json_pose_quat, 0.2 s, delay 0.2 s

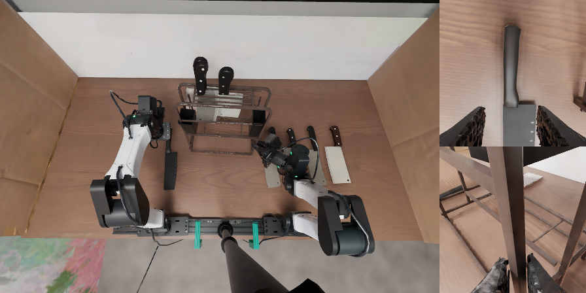R 313 -121 138, 65 72 -26, 74 -67 0, 12. L 358 268 138, 33 1 -94, 5 -100 1, 41. Camera -8 39 895, 38 -1 -93, 0 -100 1
{"right": {"position": [0.313, -0.121, 0.138], "rotation": [0.247, -0.725, -0.324, -0.555], "gripper": 0.012}, "left": {"position": [0.358, 0.268, 0.138], "rotation": [0.001, -0.985, -0.023, -0.168], "gripper": 0.041}}

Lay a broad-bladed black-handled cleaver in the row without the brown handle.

{"right": {"gripper": 0.000}, "left": {"position": [0.339, 0.255, 0.235], "rotation": [-0.026, -0.937, 0.007, -0.349]}}
